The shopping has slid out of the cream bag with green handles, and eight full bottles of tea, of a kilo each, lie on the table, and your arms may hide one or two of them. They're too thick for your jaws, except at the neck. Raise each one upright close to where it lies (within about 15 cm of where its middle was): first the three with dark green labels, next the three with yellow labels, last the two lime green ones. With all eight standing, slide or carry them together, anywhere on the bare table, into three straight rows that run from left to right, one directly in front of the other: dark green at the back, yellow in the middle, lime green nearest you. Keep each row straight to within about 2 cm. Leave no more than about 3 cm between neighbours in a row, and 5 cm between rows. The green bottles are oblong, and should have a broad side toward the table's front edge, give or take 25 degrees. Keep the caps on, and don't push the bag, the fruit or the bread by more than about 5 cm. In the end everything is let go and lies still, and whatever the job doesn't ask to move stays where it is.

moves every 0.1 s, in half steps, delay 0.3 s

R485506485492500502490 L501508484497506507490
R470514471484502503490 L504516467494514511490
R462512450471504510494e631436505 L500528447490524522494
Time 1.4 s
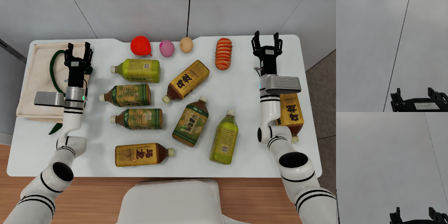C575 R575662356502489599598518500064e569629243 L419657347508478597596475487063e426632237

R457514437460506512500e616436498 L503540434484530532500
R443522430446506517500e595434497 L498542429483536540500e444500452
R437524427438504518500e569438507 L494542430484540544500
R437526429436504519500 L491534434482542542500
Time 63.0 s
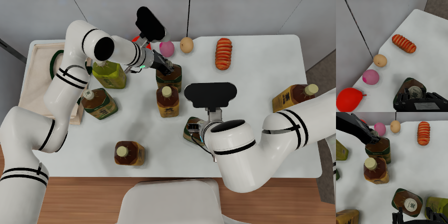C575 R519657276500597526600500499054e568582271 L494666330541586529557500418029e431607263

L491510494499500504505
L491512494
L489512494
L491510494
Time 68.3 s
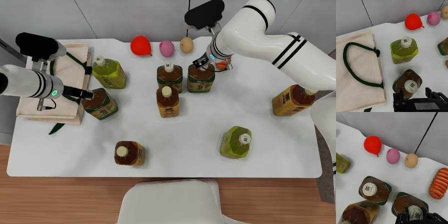C575 R521665329489596524591500542030e569584270 L427657303506597525596501473053e395603245

R495506503500500502525
R495502503500500502521
R499506496500500500505
R499506496
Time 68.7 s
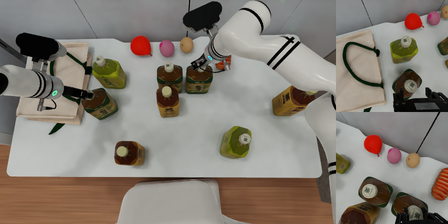C575 R520667330488596524590500543040e568585271 L427657303507597525596500473053e395603245

R499506496
R499506496
R499504496
hold
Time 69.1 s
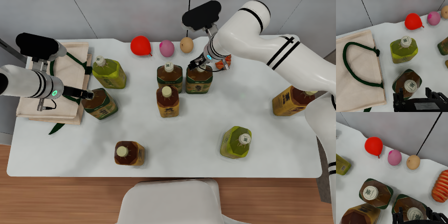C575 R519667330488596525590500543053e568585271 L427657303507597525596500473053e395602245

hold
hold
hold
L501524506
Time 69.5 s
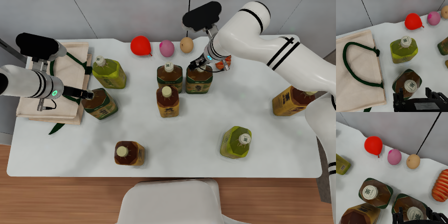C575 R520667330488596525590500543053e568586271 L427657303507597525596500473053e395603245

L503548514
L502556512500500500491
L502550512500500498491
L501528506498498498460
L500508502500498500460
L500500502500500502467
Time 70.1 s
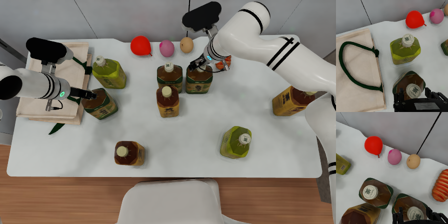C575 R520667330488596525590500543053e568586271 L428667305507596525596500473046e396606244

L500498502500500500470
L500492502500500500470
L500486502500500500470
L500478502
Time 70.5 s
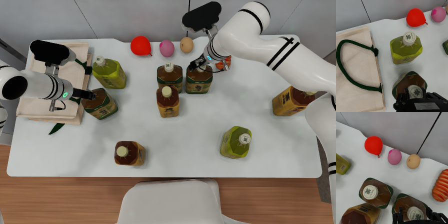C575 R520667330488596525590500543053e568586271 L428668305507597525597500474030e397607243

L502472508
L502478512
L504488509
L504492507
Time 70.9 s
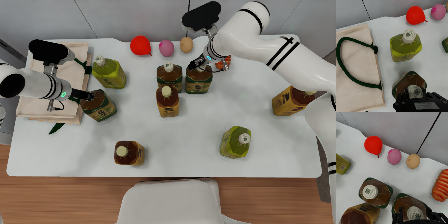C575 R520667330488596525590500543053e568586271 L427666304506597523597500474030e397606244

L504492507
L504492507
L504492507
L501494506
L501496504
hold
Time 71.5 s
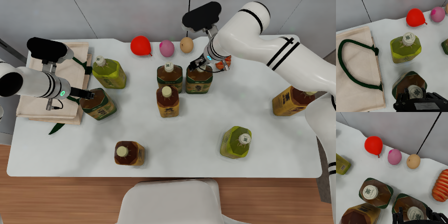C575 R520667330488596525590500543053e568585271 L428665305506597524597500474030e397606245

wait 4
R505480497 L521498504500504500490
R513458493 L542498506
R548446486498500500500 L569500511500516500490
R578446481498500498500 L584502512500528500490
R615462475493500493500 L592500523500536500490
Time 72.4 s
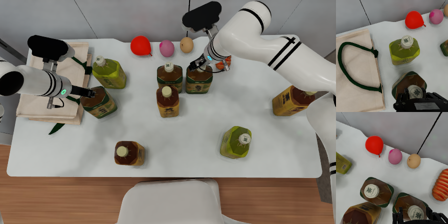C575 R520665329488596524590501543053e570584270 L430664306507597525596500473030e398605246

R629470470491498494500 L596500532500542500490
R637478469491500494500 L585498540502538500490
R637482469488500492500 L576498544502532498490
R634484467488500492500 L559498550500524500490
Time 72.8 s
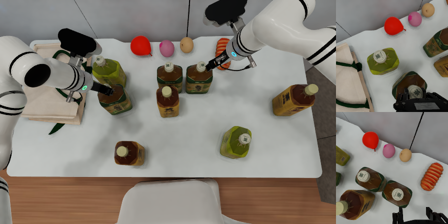C575 R535657324489597520589501545053e581579267 L446664309511597522589500454030e406604253

R632484468488502492500 L551498551498518500490
R634486465486502493500 L549498553500510500490
R632484466486500493500 L549498553
R630484466489500494500 L536504538
